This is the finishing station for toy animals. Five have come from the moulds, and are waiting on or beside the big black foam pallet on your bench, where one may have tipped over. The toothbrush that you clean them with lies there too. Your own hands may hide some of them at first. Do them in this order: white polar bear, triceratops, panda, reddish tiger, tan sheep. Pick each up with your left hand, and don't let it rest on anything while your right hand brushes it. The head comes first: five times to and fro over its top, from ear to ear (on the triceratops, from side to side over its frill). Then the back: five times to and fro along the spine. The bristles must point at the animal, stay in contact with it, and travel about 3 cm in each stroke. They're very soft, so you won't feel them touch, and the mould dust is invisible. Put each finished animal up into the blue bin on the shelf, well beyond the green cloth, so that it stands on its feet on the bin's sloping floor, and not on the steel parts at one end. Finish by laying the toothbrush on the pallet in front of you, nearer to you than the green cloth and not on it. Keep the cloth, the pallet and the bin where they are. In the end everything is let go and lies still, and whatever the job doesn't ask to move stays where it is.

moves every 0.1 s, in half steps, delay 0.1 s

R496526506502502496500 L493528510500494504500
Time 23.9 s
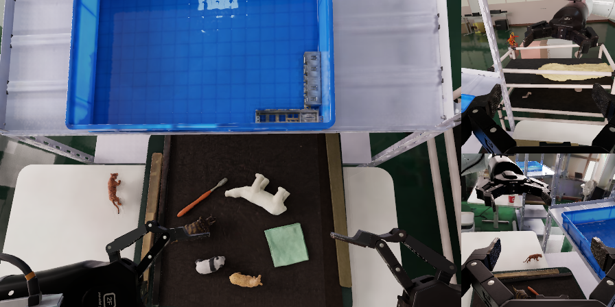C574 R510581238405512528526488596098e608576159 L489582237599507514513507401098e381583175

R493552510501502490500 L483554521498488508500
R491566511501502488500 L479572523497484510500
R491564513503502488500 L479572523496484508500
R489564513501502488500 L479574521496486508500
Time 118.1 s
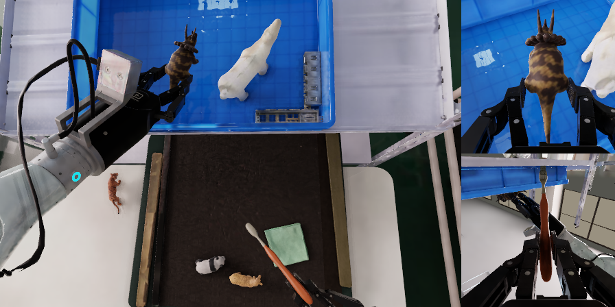C574 R511630230433492573426508433013e594598125 L462617325536552578590504456047e392555203

L515542523494498506490
L515542513492500504490
L507532516494500504490
L511524511494502502490
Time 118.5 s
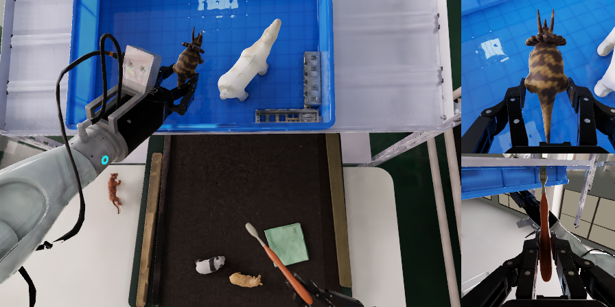C574 R511630230433492573426508433013e594598125 L463626330531556576590507458047e400558208

L507518512494500500490
L505506510
L506504506
L506510502
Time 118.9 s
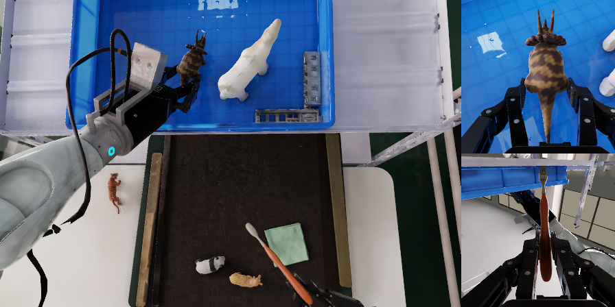C574 R511630230433492573426508433013e594598125 L463629332531559575590507457047e403557211

L504516500
L504518500498500502490
L504518502
L506512500
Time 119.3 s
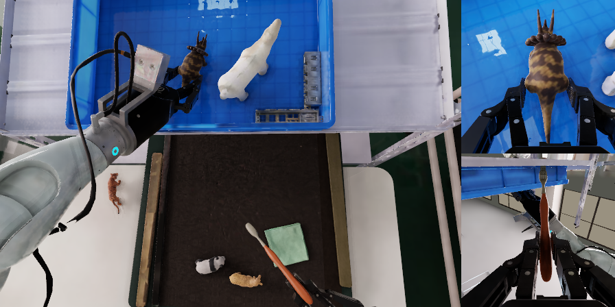C574 R511630230433492573426508433013e594598125 L464632332531559575590507458047e404558211

L504508500
L504502500
L504502498500500500519
L502504498500500500519
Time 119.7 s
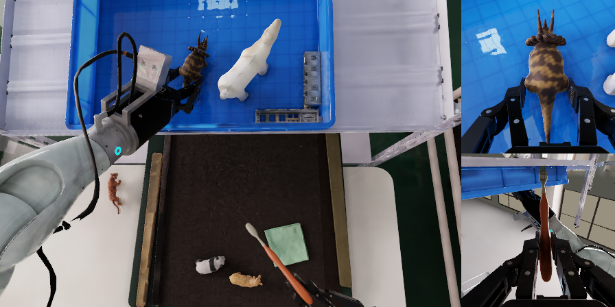C574 R511630230433492573426508433013e594598125 L464633332530559574590507458048e405559211

L502504498500502500517
L502502500500500500505
hold
hold
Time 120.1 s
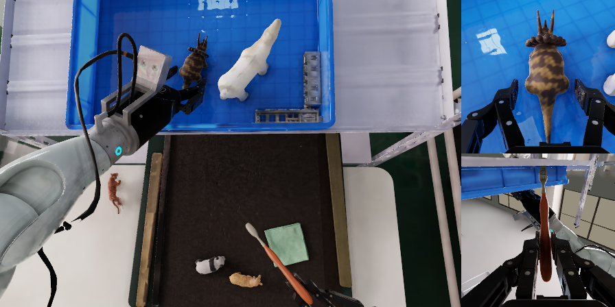C574 R511630230433492573426508433013e594598125 L464633333530559575590507458065e405559211

hold
hold
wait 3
L496476492502500500500
L493452484504500498500
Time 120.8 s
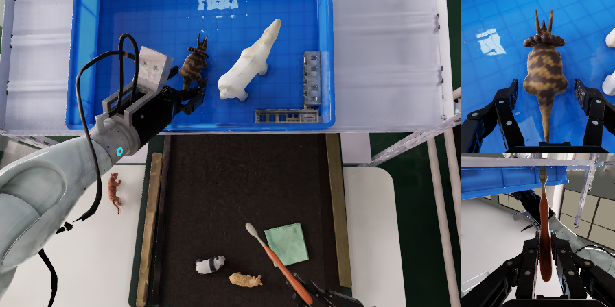C574 R511630230433492573426508433013e594598125 L464633332531559574590507457065e404558211

L485420479510502495500
L478406473512502495500
L476424457506508498500
L479446445500516498500
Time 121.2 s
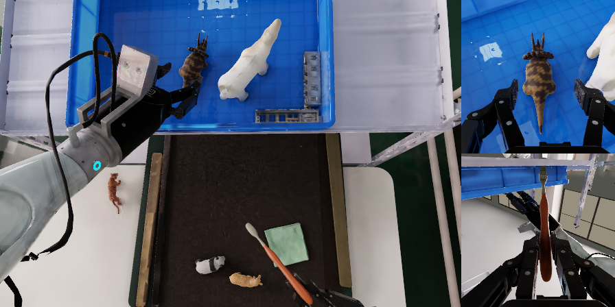C574 R511630230433492573426508433013e594598125 L464619325535555576589506455065e395555206

L475456451500514496500
L475468451500514496500
L481488439498520498500
L478498435496520498500
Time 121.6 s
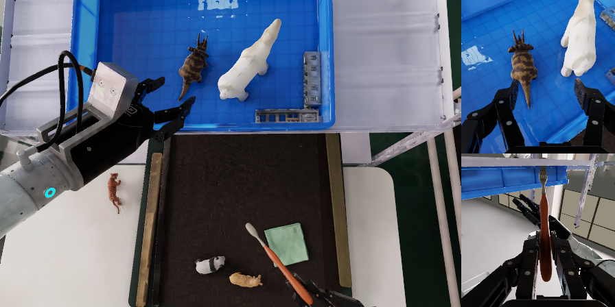C574 R511630230433492573426508433013e594598125 L463614312546556569581505442065e386550198

L476498461496510498500
L480508459496510498500
L489510443496518498500
L482518431492518498500
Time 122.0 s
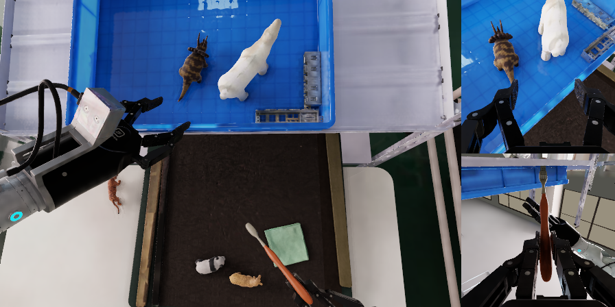C574 R511630230433492573426508433013e594598125 L462614301555557561572504431065e380551192

L482514457494510500500
L486518459496508500500
L491522444496514500500
L488534433494516500500
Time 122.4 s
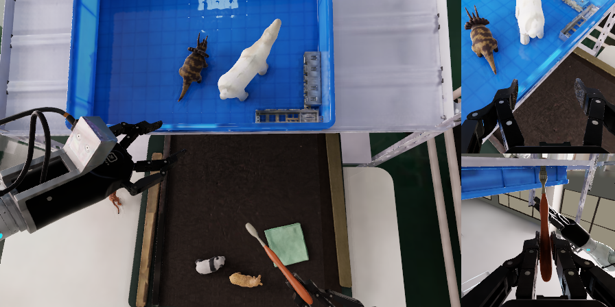C574 R511630230433492573426508433013e594598125 L461617290562559553564502423065e378553188

L488524457496508500500
L488530459496506500500
L491536450500508500500
L489546441498508500500
